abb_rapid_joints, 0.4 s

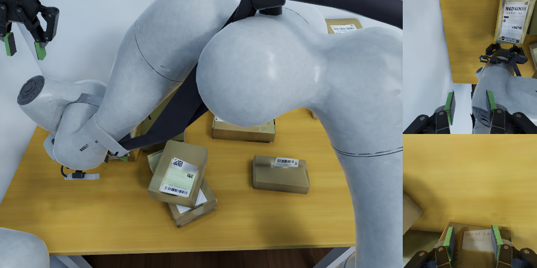R joints 43 44 19 -94 -38 125 -93, 389 224 33, 20 -23 -95, 10 97 -21, 56. L joints -5 -25 1 -127 10 96 -5, 399 322 391, -9 18 -98, -2 -98 -18, 49. Camera -104 -6 716, 65 -3 -76, -3 -100 1
T_ROB_R: MoveAbsJ [42.8,43.6,18.5,-94.2,-37.6,125.2,-92.7], vmax, fine, tool0;
T_ROB_R: g_MoveTo 56.0;
T_ROB_L: MoveAbsJ [-5.3,-24.6,0.6,-127.2,10.4,96.1,-4.9], vmax, fine, tool0;
T_ROB_L: g_MoveTo 49.3;

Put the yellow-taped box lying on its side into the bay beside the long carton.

T_ROB_R: MoveAbsJ [41.2,49.5,16.0,-83.6,-38.9,122.8,-102.1], vmax, fine, tool0;
T_ROB_R: g_MoveTo 55.6;
T_ROB_L: MoveAbsJ [-5.8,-23.6,1.8,-123.9,8.5,93.0,-1.5], vmax, fine, tool0;
T_ROB_L: g_MoveTo 55.0;
